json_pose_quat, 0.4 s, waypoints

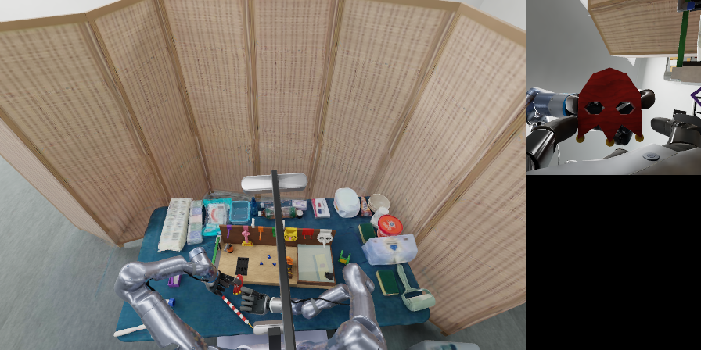R 277 127 144, 51 70 50, 23 45 -86, 72, tips -16 84 134, -22 148 134, -28 81 85, -45 82 78, -63 85 73. L 298 141 162, 1 -89 -45, 25 44 -86, 63, tips -2 82 133, 13 139 149, 16 84 79, 34 90 74, 51 88 66. Camera -105 22 1252, 69 -2 -73, -5 -100 -2
{"right": {"position": [0.277, 0.127, 0.144], "rotation": [0.834, -0.470, 0.172, -0.234], "gripper": 0.072, "thumb": [-0.016, 0.084, 0.134], "index": [-0.022, 0.148, 0.134], "middle": [-0.028, 0.081, 0.085], "ring": [-0.045, 0.082, 0.078], "little": [-0.063, 0.085, 0.073]}, "left": {"position": [0.298, 0.141, 0.162], "rotation": [0.070, 0.104, 0.846, -0.518], "gripper": 0.063, "thumb": [-0.002, 0.082, 0.133], "index": [0.013, 0.139, 0.149], "middle": [0.016, 0.084, 0.079], "ring": [0.034, 0.090, 0.074], "little": [0.051, 0.088, 0.066]}}

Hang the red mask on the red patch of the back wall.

{"right": {"position": [0.276, 0.129, 0.145], "rotation": [0.834, -0.469, 0.173, -0.234], "gripper": 0.075, "thumb": [-0.016, 0.085, 0.134], "index": [-0.023, 0.147, 0.135]}, "left": {"gripper": 0.019}}
